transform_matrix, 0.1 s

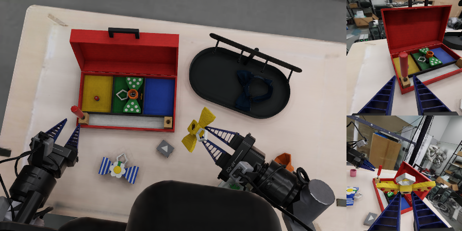R 291 -42 219, 45 89 1, 83 -42 37, 22. L 284 300 103, 91 -23 -35, -24 -97 2, 37. Camera 137 10 1222, 18 2 -98, 14 -99 0
right matrix: -0.335 0.828 0.451 0.291 0.157 -0.422 0.893 -0.042 0.929 0.370 0.012 0.219; gripper: 0.022
left matrix: 0.341 -0.239 0.909 0.284 -0.061 -0.971 -0.232 0.300 0.938 0.023 -0.346 0.103; gripper: 0.037

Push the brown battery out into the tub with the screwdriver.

right matrix: -0.333 0.828 0.451 0.291 0.158 -0.423 0.892 -0.042 0.930 0.368 0.010 0.219; gripper: 0.000
left matrix: 0.352 -0.239 0.905 0.295 -0.057 -0.970 -0.234 0.297 0.934 0.030 -0.355 0.102; gripper: 0.036
